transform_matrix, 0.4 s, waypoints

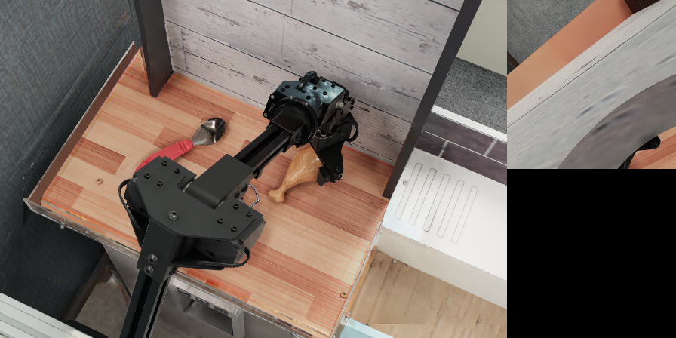R 393 -42 34, 2 0 -100, -59 -81 -1, 50. Camera 12 -147 869, 36 18 -91, 45 -89 0
matrix: 0.809 -0.587 0.016 0.393 -0.587 -0.809 -0.001 -0.042 0.014 -0.009 -1.000 0.034; gripper: 0.050

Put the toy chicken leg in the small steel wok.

matrix: 0.809 -0.588 0.011 0.390 -0.588 -0.809 -0.001 -0.041 0.009 -0.006 -1.000 0.026; gripper: 0.036
